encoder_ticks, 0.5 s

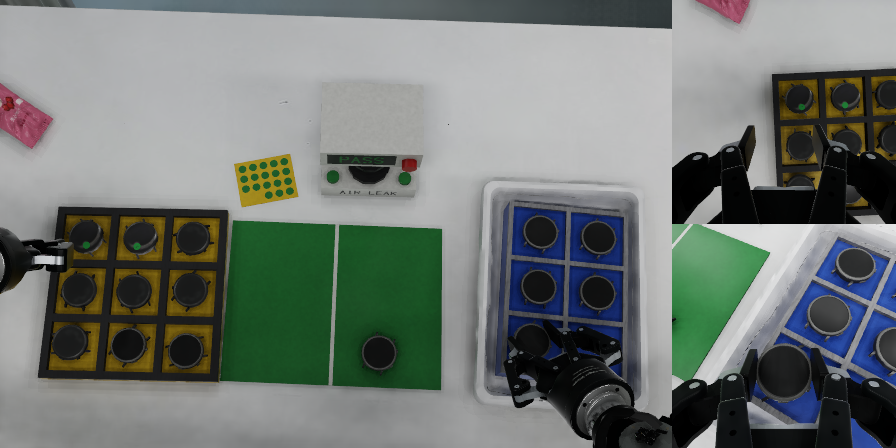R joints 60 -48 -31 103 87 14 26, 325 -230 87, 57 29 -77, 45 -89 0, 46. L joints -51 59 -16 -80 -105 39 -22, 390 383 125, 37 0 -93, 0 -100 0, 57. Camera 155 0 1101, 28 2 -96, 7 -100 0
2730,1505,1696,3216,3035,2205,2340,46,1468,2720,1863,1137,854,2496,1797,57

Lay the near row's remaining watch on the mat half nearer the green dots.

2755,1698,1764,3216,2995,2067,2387,28,1468,2720,1863,1137,854,2496,1797,57
